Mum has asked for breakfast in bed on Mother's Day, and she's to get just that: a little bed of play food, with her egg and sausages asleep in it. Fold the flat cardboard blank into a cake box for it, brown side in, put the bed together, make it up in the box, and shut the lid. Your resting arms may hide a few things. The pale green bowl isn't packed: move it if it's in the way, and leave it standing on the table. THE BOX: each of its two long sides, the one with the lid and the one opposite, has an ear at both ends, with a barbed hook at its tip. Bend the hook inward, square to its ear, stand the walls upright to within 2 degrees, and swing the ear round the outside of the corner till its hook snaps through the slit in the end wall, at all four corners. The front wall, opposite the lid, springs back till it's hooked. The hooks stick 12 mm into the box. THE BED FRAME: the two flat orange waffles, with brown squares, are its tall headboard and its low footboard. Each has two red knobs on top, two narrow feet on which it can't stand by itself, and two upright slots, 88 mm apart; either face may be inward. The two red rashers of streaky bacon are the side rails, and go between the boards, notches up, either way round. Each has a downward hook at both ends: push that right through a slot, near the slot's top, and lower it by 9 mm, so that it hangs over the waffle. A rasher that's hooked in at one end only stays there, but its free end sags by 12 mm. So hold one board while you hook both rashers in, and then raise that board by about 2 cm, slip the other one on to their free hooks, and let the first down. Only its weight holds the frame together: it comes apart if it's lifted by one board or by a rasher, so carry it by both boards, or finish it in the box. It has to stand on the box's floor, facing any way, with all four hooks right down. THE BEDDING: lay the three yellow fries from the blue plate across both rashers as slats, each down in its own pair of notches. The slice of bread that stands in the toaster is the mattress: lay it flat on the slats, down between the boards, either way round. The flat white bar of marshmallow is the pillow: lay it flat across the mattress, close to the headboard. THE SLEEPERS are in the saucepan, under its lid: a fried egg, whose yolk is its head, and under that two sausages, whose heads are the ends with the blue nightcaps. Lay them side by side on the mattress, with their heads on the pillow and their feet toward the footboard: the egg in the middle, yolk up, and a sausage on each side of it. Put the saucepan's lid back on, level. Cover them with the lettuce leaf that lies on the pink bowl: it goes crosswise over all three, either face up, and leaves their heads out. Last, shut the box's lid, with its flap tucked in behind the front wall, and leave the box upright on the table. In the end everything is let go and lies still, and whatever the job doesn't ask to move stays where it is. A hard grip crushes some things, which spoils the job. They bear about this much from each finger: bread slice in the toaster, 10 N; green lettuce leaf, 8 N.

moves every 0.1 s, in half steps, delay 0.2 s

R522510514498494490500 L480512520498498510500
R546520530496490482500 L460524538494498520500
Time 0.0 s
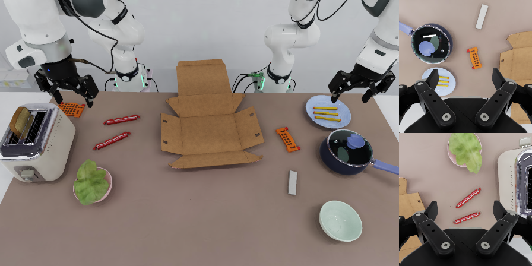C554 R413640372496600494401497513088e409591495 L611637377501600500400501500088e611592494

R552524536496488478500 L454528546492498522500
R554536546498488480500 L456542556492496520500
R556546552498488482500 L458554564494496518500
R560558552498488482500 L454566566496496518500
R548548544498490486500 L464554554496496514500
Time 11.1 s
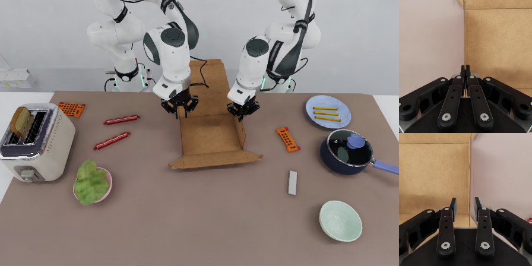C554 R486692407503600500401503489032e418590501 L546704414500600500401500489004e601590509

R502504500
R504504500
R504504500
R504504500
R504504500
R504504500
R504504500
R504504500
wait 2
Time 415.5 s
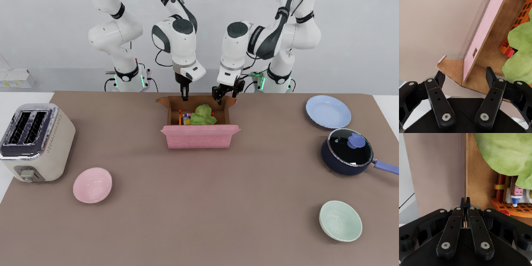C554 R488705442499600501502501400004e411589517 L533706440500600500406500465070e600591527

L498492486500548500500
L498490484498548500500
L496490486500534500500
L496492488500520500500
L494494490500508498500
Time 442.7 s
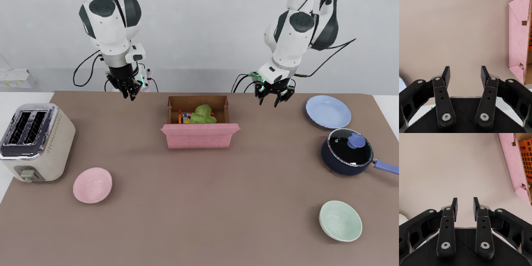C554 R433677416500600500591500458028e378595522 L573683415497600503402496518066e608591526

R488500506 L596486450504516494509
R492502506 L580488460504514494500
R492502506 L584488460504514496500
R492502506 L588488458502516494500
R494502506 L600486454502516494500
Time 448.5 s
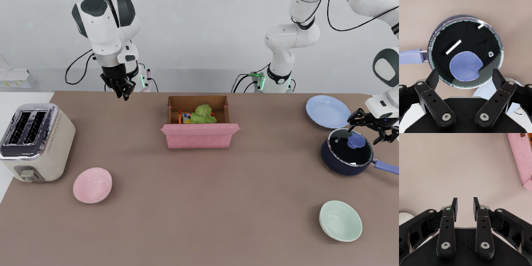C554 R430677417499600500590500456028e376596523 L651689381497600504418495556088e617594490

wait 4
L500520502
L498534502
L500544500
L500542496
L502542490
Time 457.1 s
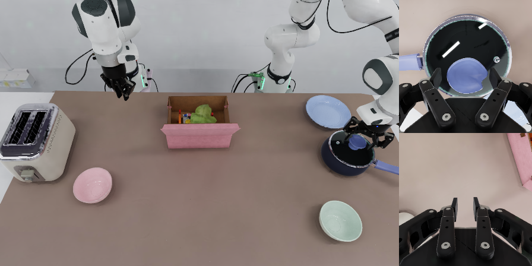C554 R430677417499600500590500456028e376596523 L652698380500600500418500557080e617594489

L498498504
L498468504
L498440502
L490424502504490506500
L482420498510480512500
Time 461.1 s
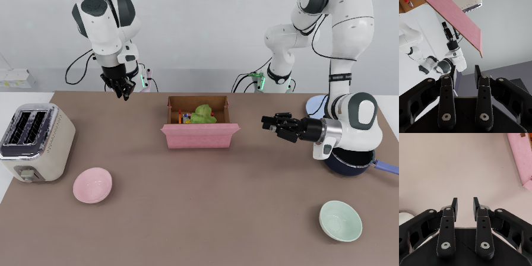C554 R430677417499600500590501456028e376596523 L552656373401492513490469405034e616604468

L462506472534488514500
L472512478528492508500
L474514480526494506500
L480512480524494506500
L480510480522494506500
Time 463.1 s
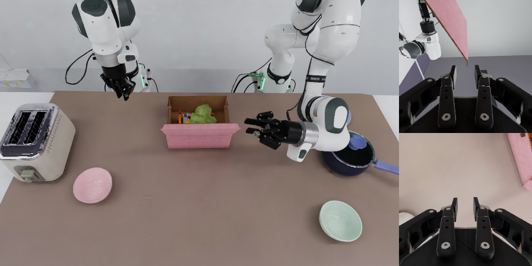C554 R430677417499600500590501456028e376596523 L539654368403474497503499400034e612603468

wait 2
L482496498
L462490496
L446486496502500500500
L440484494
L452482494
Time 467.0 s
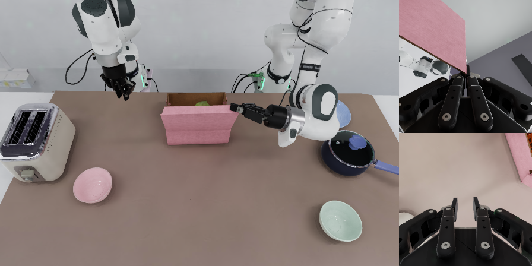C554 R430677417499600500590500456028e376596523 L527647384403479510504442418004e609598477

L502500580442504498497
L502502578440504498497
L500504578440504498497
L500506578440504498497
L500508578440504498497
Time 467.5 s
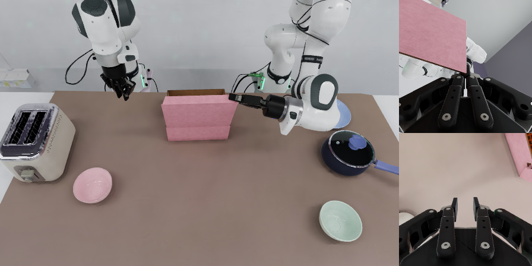C554 R430677417499600500590500456028e376596523 L527648396402486516502417444004e609595485

L498512576440504498497
L496518574440502498497
L496524572440502498497
L494530572440502496497
L492538572440502496497
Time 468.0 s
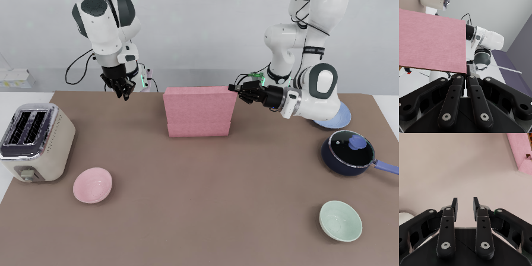C554 R430677417499600500590500456028e376596523 L528649405402492520502404473004e609593492

L492546570440502494497
L494552570440502492497
L494560568440502492497
L494568566438500490497
L494576562436500490497
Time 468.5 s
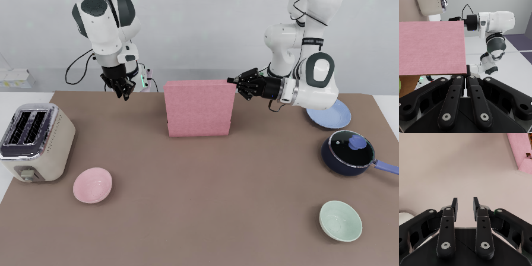C554 R430677417499600500590500456028e376596523 L527650416402499521503401512004e608590503

L494582560436500488497
L494588558438500486497
L494596554438500486497
L494602550438500486497
L496606544438500484497
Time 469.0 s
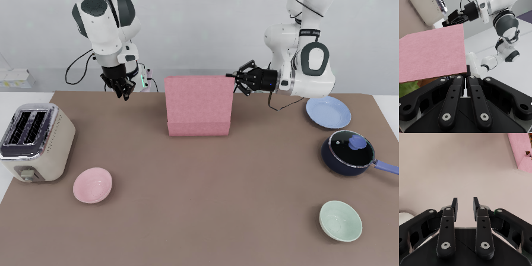C554 R430677417499600500590500456028e376596523 L527654425402506519503412547004e608590515

L496610538440498484497
L498612532440496484497
L500612526440496484497
L500608522440494486497
L500596518442494488497
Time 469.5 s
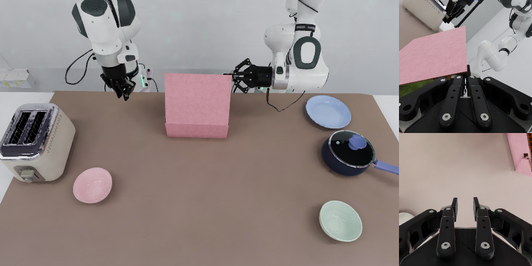C554 R430677417499600500590500456028e376596523 L526664433402515515502435576004e607590523

L500586514442492490497
L500576512440492492497
L500570510440494492497
L500564510440494492497
L500560508440494494497
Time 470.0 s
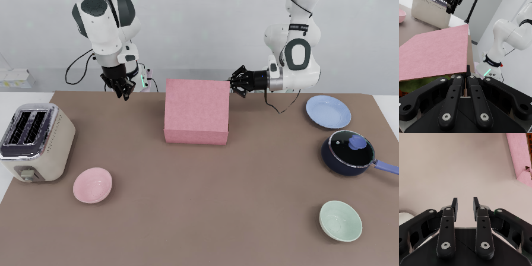C554 R430677417499600500590500456028e376596523 L526678438403522507499466594004e607591527

L500558506440496494497
L500556504438496494497
L498554500438496494497
L498552498436496492497
L498538496452498494497
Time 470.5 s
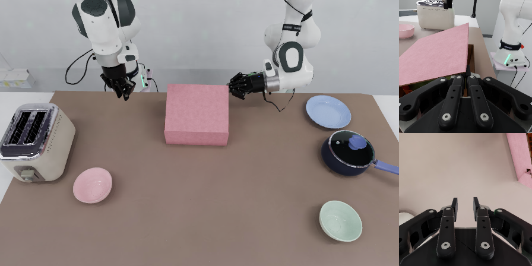C554 R431677417499600500590500456028e376596523 L526688440403523497497500600004e606591529

L498524492470498494497
L496512488482498494497
L494506488488498496497
L494506488490498496514
L494504488490498496514
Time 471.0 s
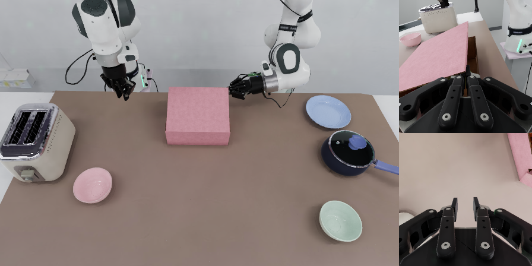C554 R431677417499600500590500456028e376596523 L527692441403524493497516599004e606591529

L494504490492500496514
L488494498
L488490500
L490488498
L492490498
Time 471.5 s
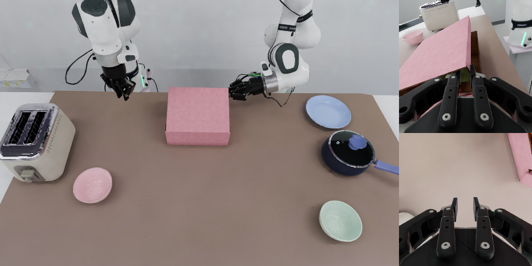C554 R431677417499600500590500456028e376596523 L527694440404527491496521598018e606591529

L494492498
L496494498
L496496498
L498498500
L524492502
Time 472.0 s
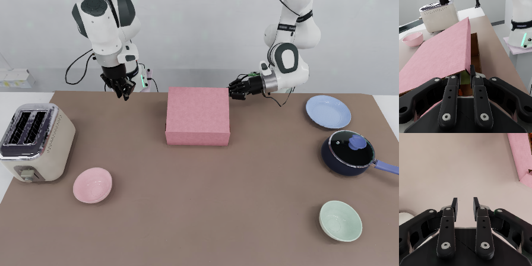C554 R431677417499600500590500456028e376596523 L526693439404526491497522598018e606591529

L550486506
L570466506
L584450510
L568410514
L548374520
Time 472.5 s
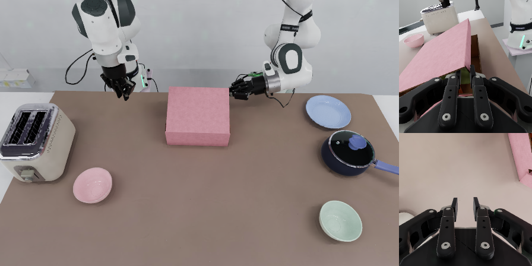C554 R431677417499600500590500456028e376596523 L531690438403524492497520598018e606592532

L512398514508500504500
L490432506514500510500
L482472500518502512500
L478502490520502514500
L478512482518502514500
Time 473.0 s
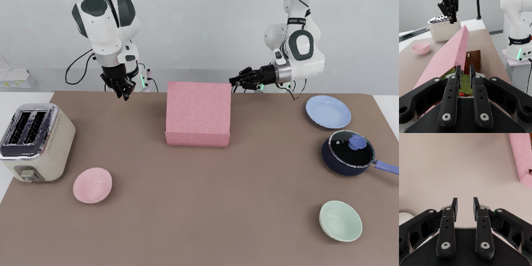C554 R431677417499600500590500456028e376596523 L533674438402520493496515599018e607595542

L478518478518502512500
L480518478514502510500
L484514480512502508500
L486512484508502508500
L486512486506502508500
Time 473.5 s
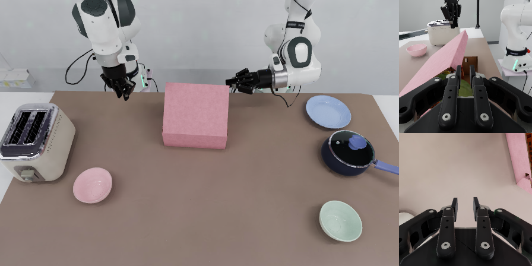C554 R431677417499600500590500456028e376596523 L529676435401514495496504600018e607592532

L488510488506500508500
L492508492504500506500
L496506496
L498504498
hold
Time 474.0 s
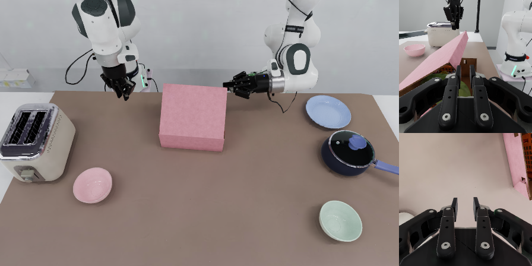C554 R431677417499600500590500456028e376596523 L527677433401511496496500600018e607591525

hold
hold
hold
hold
hold
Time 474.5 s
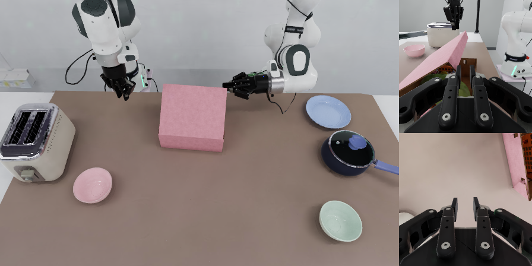C554 R431677417499600500590500456028e376596523 L527677433401510496496500600018e607590524

hold
hold
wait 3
R524486488500496502500 L510498502
R548472474498492504500 L520498504
R564464466498490506500 L528498506
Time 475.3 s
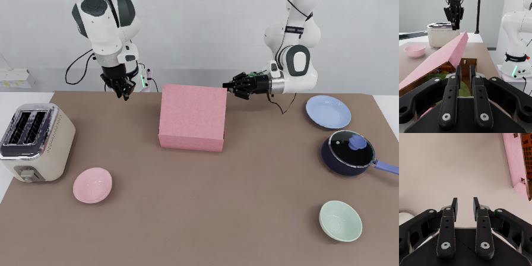C554 R431677417499600499590500456028e377595522 L527677433401510496496500600018e608590524

R580476460498488508500 L532500510
R588492456500488508500 L536502516
R590502454502488508500 L540504518
R590510448500490506500 L542504520
R590514444498490506500 L544502522
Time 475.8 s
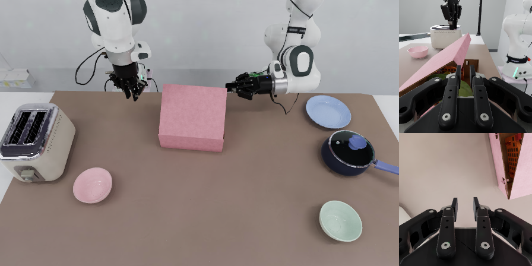C554 R442673411497600498592502462028e384592517 L530676432400508495495500600018e608590523

R588518444498490504500 L542502524
R586520444498490502500 L534500524
R586520442498490500500 L524500524
R584518442498490500500 L516500524498504494500
R582520440498490500472 L514482524498504494500
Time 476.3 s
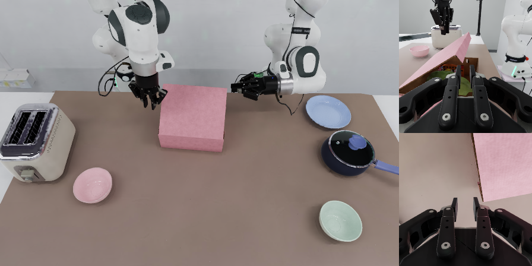C554 R461677403494600497595505469028e401590505 L535676431400507495495499600018e609590524

R582522440498490498472 L514462524498504494500
R580522440496490498473 L514446522498504494500
R578526440498490498488 L514444506500506494500
R578530440498488498500 L512448490502510492500
R576532440498488496500 L510458474502514492500
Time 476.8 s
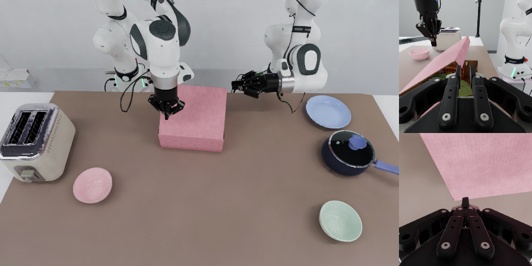C554 R476683395495600498597504477000e418591497 L535671432400506496496501600018e609591526

R570542442500484496500 L504470462504516492500
R562550446502482494500 L500480454504518494500
R552552448502482494500 L496492450506518494500
R532534456500488496500 L498502462508516494500
R516512466498494498500 L484508476508512494500
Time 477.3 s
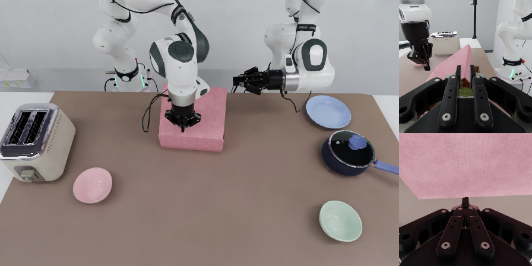C554 R489692388498600501599502487000e431596490 L535664427400507501502504600018e609591525

R508492476 L472508490508510494500
R504480484496500496500e486496496 L464508502506508494500
R502478490496502496500e480492498 L468504508504506494500
R498478492496502496500 L470502506504504494500
R494478492 L472502502504500494500
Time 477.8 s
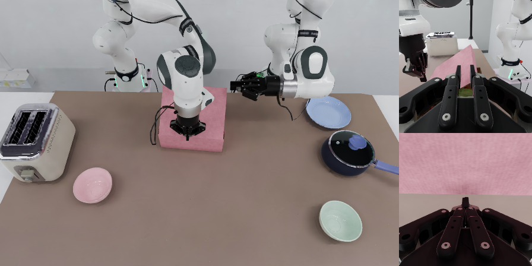C554 R493698385498600502600502492000e438600485 L531664423401507508508502600018e609590515

R494478496 L472504498504500494500
R496482502 L472504498504498494500
R494488504 L472504496504498494500
R494494504 L472506496504498494500
R492502506 L474506496504498492500
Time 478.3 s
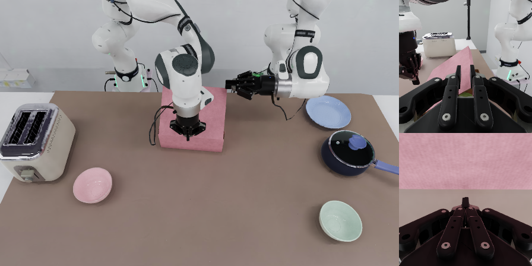C554 R493695383500600501600500492000e436600485 L527664423401507508509502600018e608590515

R494506506 L480506496504500494500
R494508506 L486504494504500494500
R496506504 L490504494504498494500
L492504494504498494500
L492504494504498494500
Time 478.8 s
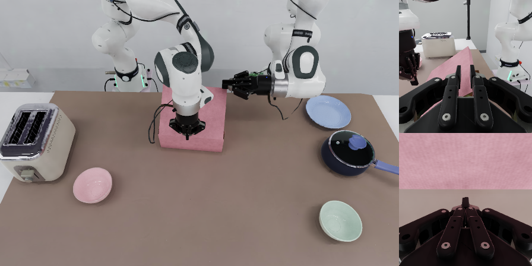C554 R492695383499600500600501491000e436599485 L525664424401507509509502600018e608590514

L492504494504498494500
L494502496504498494500
L496500498
hold
hold
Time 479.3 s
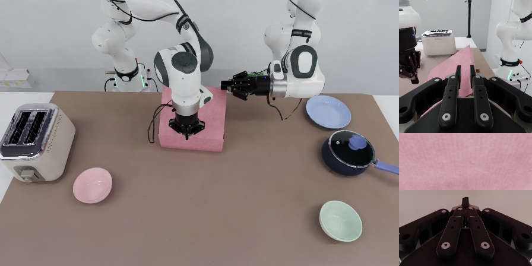C554 R492695384500600500600500491000e435599486 L523665423401510508508500600018e608590514

L504498500
L504498500
L504498502
L504498502
L502498504
L502496504
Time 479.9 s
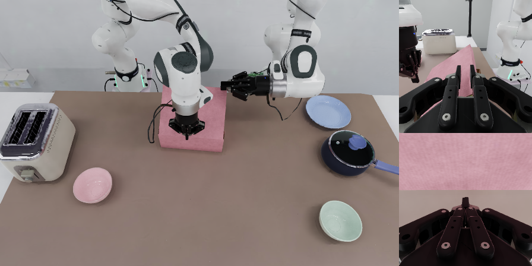C554 R492695384500600500600500491000e435599486 L523665423401510508508500600018e608590514

L502496504
L502496504
L502498504
L502500504
L502502504
L502502504
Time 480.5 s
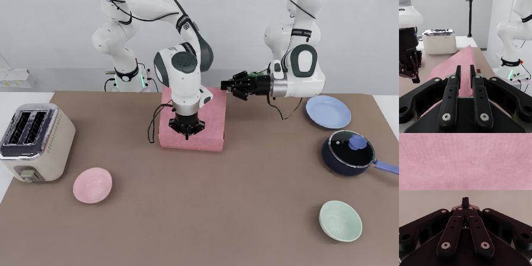C554 R492695384500600500600500491000e435599486 L524665423401510508508500600018e607590515

L500502504
L500502504
L500502504
R502526500 L502524506
R502554502 L502544506
R502564500 L502562512
R502564498 L500574512
R504546494 L498580510
R506526490 L498582508
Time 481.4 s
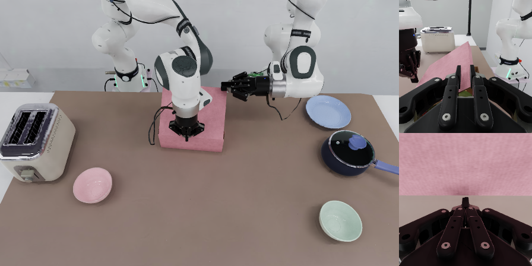C554 R492700385499600500600501491000e436599486 L524669425401511508508498600018e607590514

R508512490 L496586508
R508506490 L496592508
R508506490 L496594506
R508506490 L496592502
R508506490 L496588500
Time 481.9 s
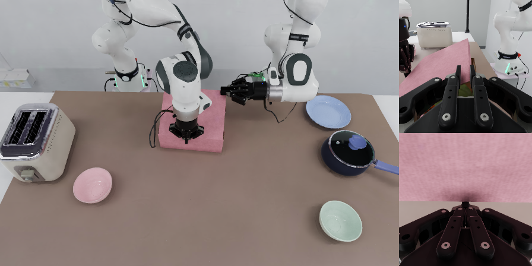C554 R491704385498600500600502491000e437600485 L525680430401510508508499600018e607590509

R508506492 L496586498
R508504492e500504488 L496570494
R506502492e498504490 L496554492
R504500498 L496544492
R502498502 L496538492
